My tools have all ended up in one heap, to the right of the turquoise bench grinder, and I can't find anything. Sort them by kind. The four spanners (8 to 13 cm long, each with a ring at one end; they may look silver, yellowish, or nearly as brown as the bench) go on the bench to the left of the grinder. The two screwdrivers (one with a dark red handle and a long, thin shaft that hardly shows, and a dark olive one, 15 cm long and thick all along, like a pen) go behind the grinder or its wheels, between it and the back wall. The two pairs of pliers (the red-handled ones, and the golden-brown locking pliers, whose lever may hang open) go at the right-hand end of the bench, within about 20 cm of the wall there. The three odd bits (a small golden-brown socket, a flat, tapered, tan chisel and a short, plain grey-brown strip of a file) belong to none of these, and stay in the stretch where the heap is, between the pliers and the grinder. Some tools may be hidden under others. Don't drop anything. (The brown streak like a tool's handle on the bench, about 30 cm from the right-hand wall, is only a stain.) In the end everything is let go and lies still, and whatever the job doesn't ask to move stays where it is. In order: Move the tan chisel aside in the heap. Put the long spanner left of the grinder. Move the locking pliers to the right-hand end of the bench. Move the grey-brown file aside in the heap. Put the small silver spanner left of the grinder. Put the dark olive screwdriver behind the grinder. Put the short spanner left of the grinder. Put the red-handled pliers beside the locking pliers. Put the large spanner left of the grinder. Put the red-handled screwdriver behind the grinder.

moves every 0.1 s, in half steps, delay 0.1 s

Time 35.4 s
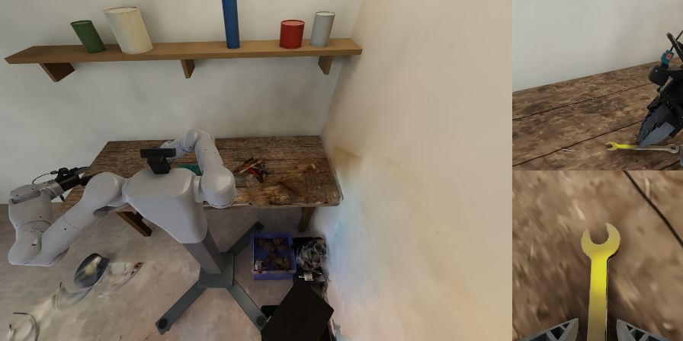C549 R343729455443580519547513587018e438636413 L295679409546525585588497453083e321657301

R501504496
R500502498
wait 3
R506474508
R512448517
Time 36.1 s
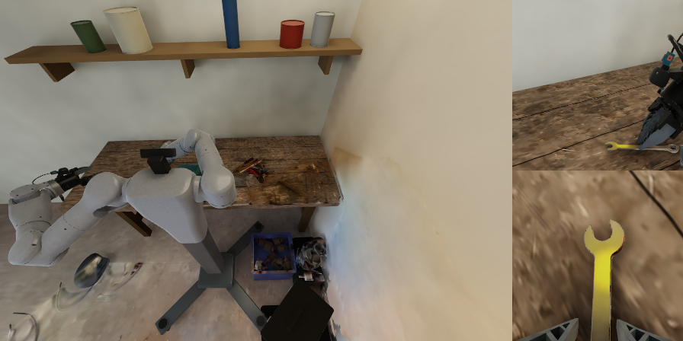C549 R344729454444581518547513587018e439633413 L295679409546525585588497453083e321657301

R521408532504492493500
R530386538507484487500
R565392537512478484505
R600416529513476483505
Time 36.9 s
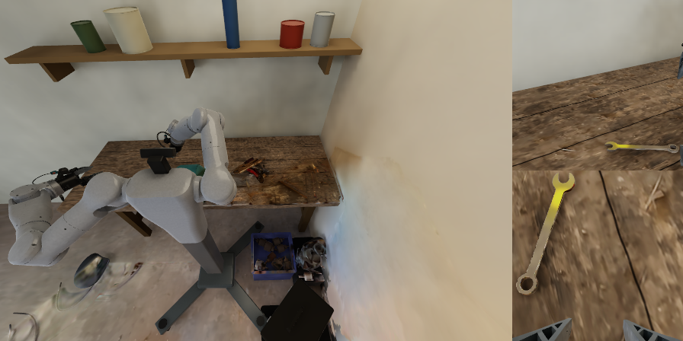C549 R377705460456589511522499597026e457607412 L295679409546525585588497453083e321657301

R641478504506480485505
R639478504506480485500
R639478504503480486505
R639478504503480486500
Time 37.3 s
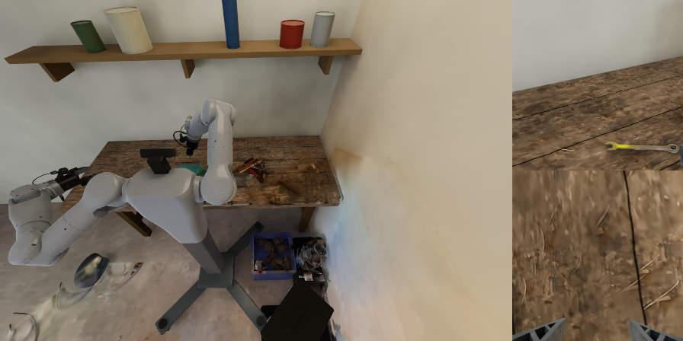C549 R404702460464593507506494600031e469597408 L295679409546525585588497453083e321657301

R639480504503480486505
R638480501503478486500
R638480501503478488505
R638480501501480488500
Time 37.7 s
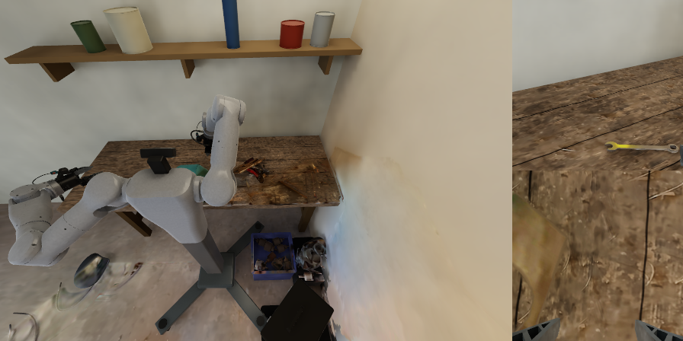C549 R432699459473596504487493599037e480591403 L295679409546525585588497453083e321657301

R638480501501480488505
R638480501501478488500
R638480501501478488505
R637480505501480488500
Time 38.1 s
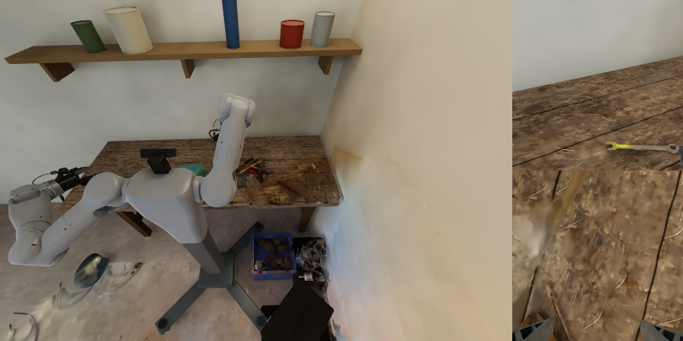C549 R460697458482598499469495595043e488589399 L295679409546525585588497453083e321657301

R635482505500480490505
R633482502499480489500
R613484503498484491500
R589486506500486494500e533510490
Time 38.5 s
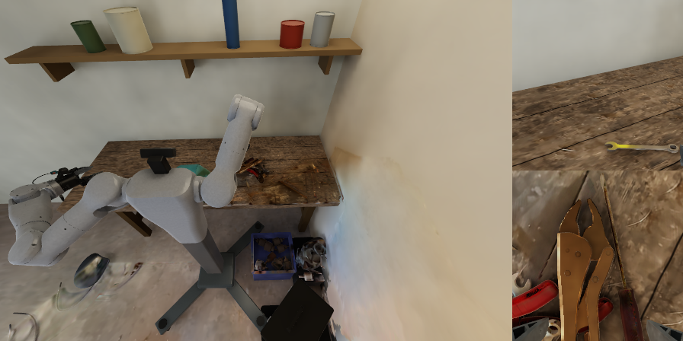C549 R483694458489599496456499590047e495589396 L295679409546525585588497453083e321657301

R549492504501494496500
R516498502
hold
hold
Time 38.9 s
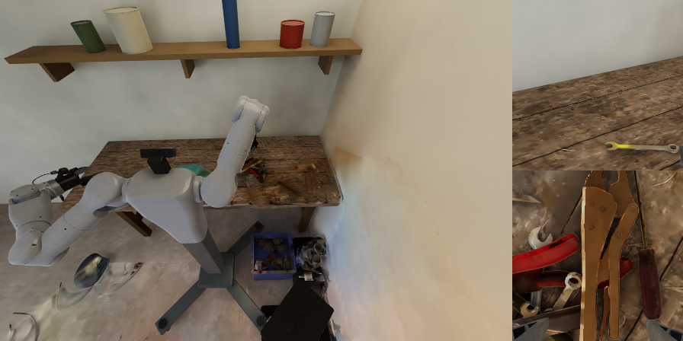C549 R492693459491599495452500588047e498591396 L295679409546525585588497453083e321657301

hold
R498520501
R496542499
R491576494
R490596491
R490600489
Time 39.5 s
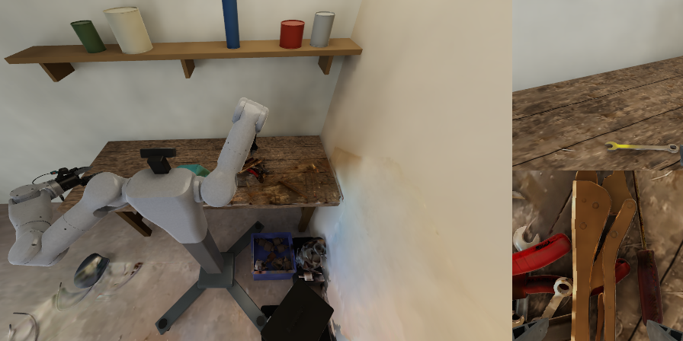C549 R491703459491600497453499588047e498594399 L295679409546525585588497453083e321657301

R490592489499498498500
R491576494
R490564491
R493536496
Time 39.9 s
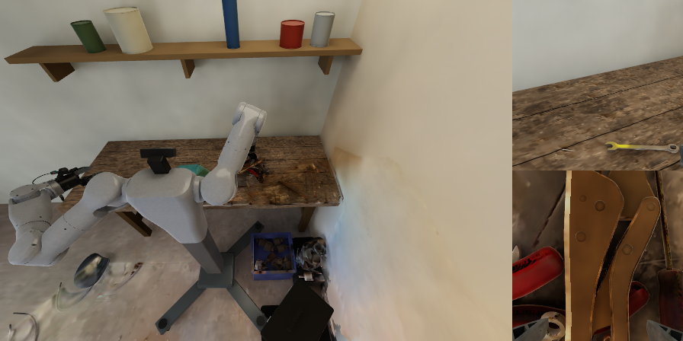C549 R490719458492600497452499588047e497601404 L295679409546525585588497453083e321657301

R496514499
R499500504
hold
hold
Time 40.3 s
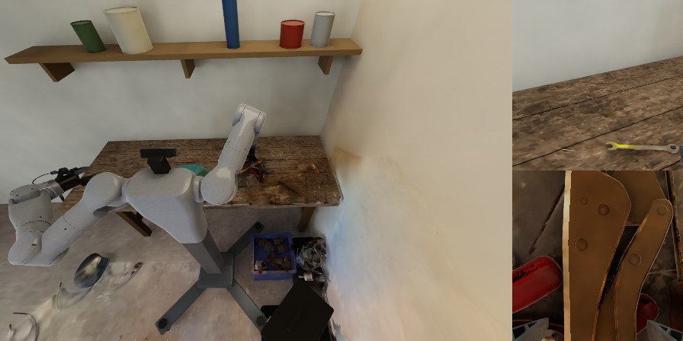C549 R489723457492600496452500588047e497603406 L295679409546525585588497453083e321657301

R498504501
R498508501
R498510501
R498508501
R498508501
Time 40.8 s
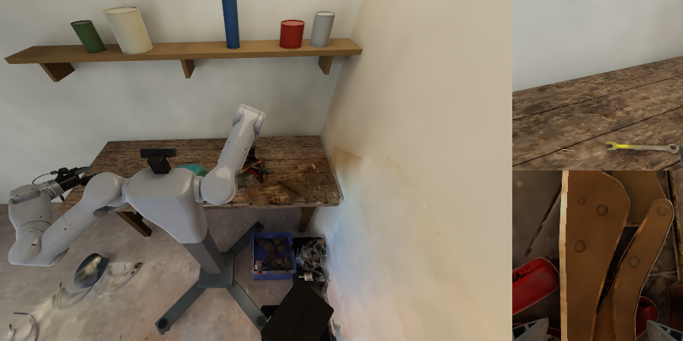C549 R489724458492600496452500588047e496604407 L295679409546525585588497453083e321657301

R498508500
R498510500
R498508500
R498508500
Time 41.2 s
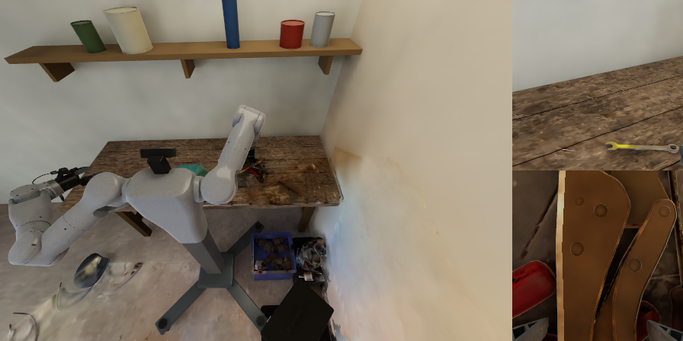C549 R489725457492600496452500588047e496605407 L295679409546525585588497453083e321657301

R500508502
R500510500
R498508500
hold
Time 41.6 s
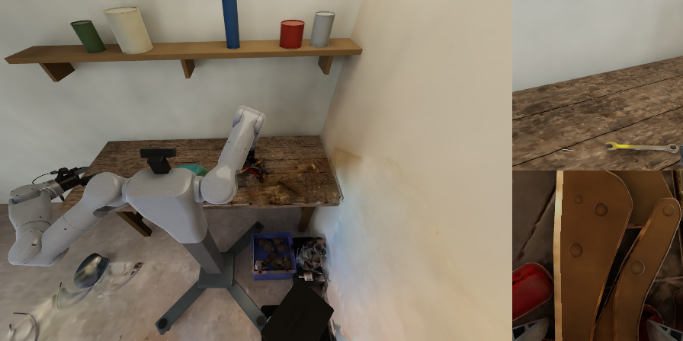C549 R489727457492600496452500588047e496606408 L295679409546525585588497453083e321657301

hold
hold
hold
R500500502500500500460
R500500500500500500460
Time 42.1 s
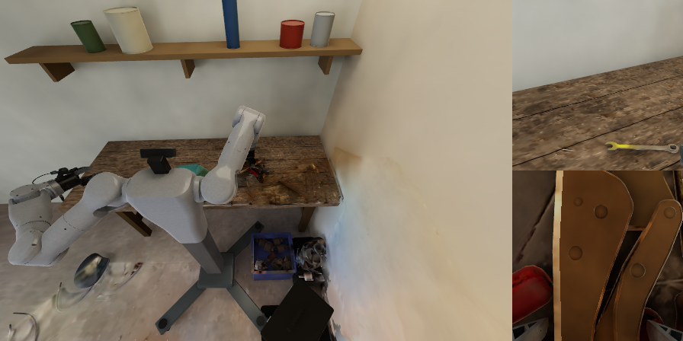C549 R489727457492600496452500588038e496606408 L295679409546525585588497453083e321657301

R500500500500500500463
R500500500500500502463
R500500500500500500463
R500484500
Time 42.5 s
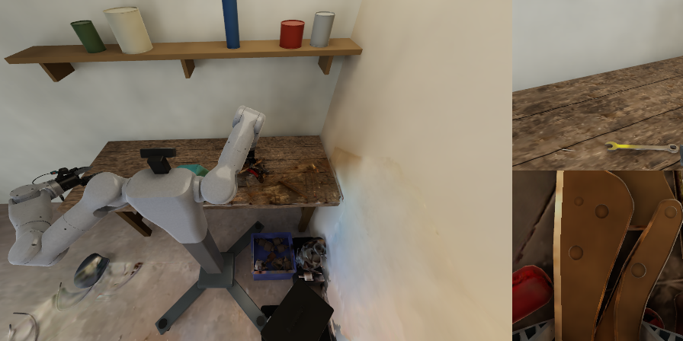C549 R489727458492600496452500588038e496606407 L295679409546525585588497453083e321657301

R500466500
R501440502
R503424505
R503408505
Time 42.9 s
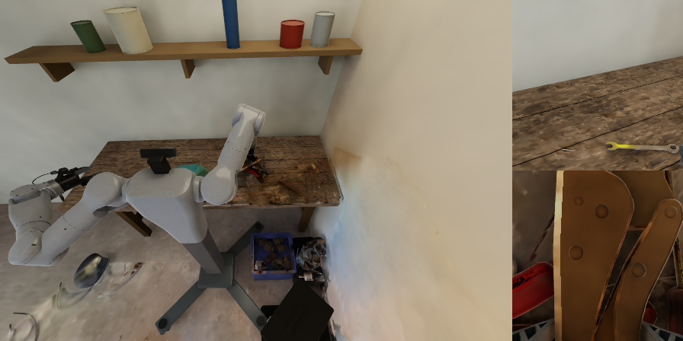C549 R488719457493600495452501588038e496601404 L295679409546525585588497453083e321657301

R501398504
R502410507
R502424507
R503458503
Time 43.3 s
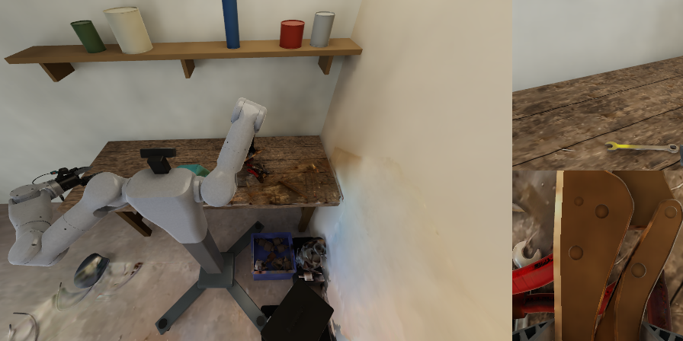C549 R488702457493600495452501588038e497593399 L295679409546525585588497453083e321657301

R501482502
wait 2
R502496500
R502496500
hold
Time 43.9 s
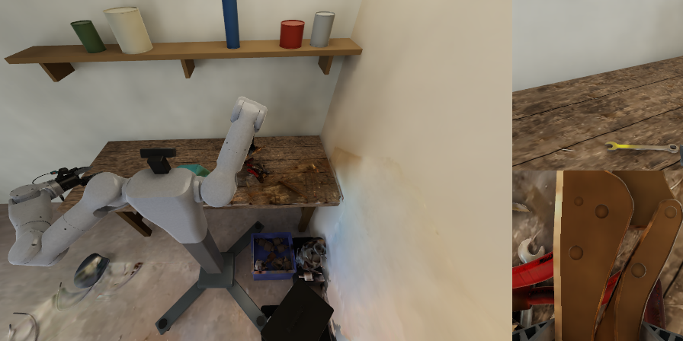C549 R489700457492600496452500588038e497591397 L295679409546525585588497453083e321657301

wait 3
R526502494500512498490
R553504486503526497490
R590508477504542493490
R611508470506552491490
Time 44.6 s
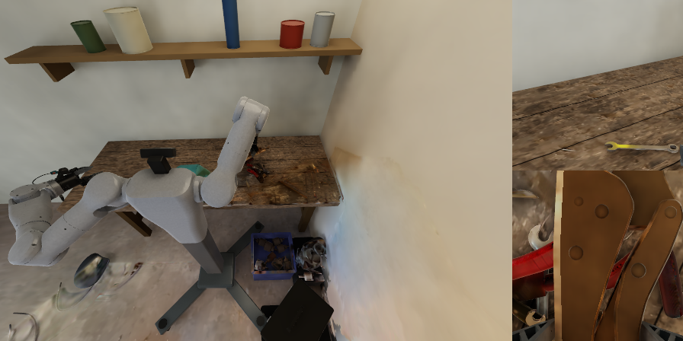C549 R498701455495600499467500595038e501591394 L295679409546525585588497453083e321657301

R626508465508560492490
R629508464510562492490
R630508464510562492490
R630508464512560495490
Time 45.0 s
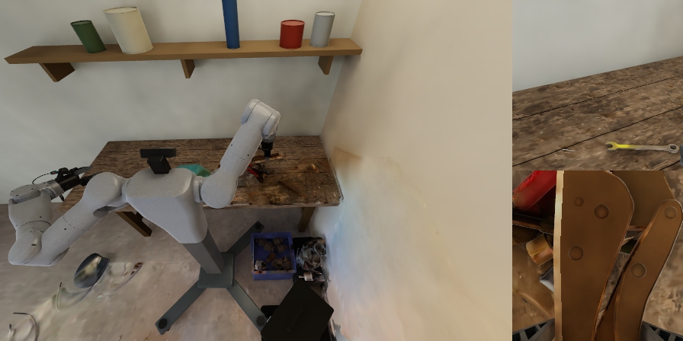C549 R524703448502600506510494599038e510590386 L295679409546525585588497453083e321657301

R630508466514560495490
R632508467516562496490
R632508467515562498490
R634508465517560498490
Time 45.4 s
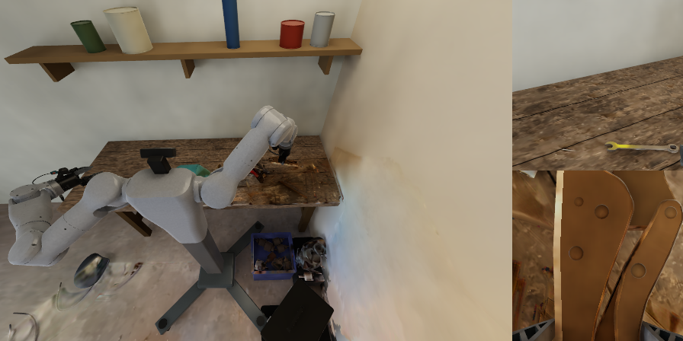C549 R547704442508599512546486587038e517592379 L295679409546525585588497453083e321657301

R634508467519560499490
R634510467518562500490
R636510468520560501490
R636510466520560501490
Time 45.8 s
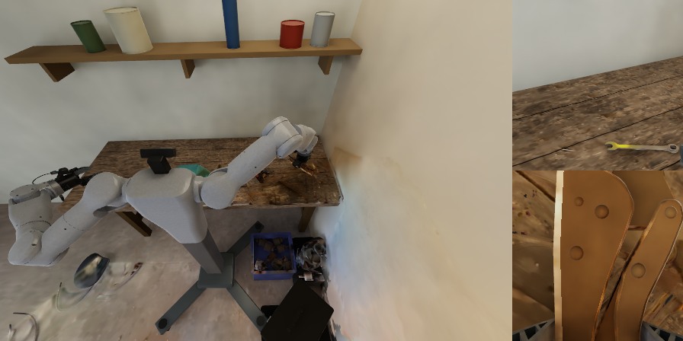C549 R573706436515597519578477557038e526599372 L295679409546525585588497453083e321657301

R634516465520558501490
R634520467522554501490
R609550476518542502490
R581578487514534503490
